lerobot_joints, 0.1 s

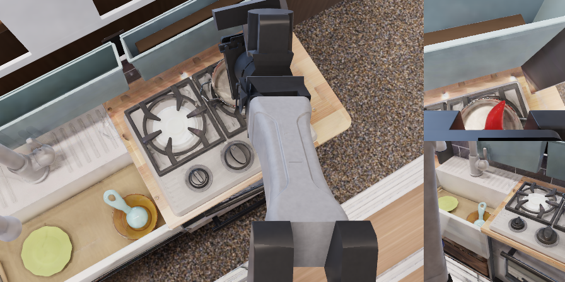R joints -30 101 63 -14 -8 -11, 368 -190 54, 60 -17 -79, -27 -96 0, 22. Camera 150 -1 767, 21 -12 -97, -50 -87 0
{"j1.pos": -29.6, "j2.pos": 101.2, "j3.pos": 62.9, "j4.pos": -14.4, "j5.pos": -8.4, "j6.pos": -11.4, "grip.pos": 29}

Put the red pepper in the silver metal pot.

{"j1.pos": -29.4, "j2.pos": 100.6, "j3.pos": 60.8, "j4.pos": -10.7, "j5.pos": -9.7, "j6.pos": -10.8, "grip.pos": 14}
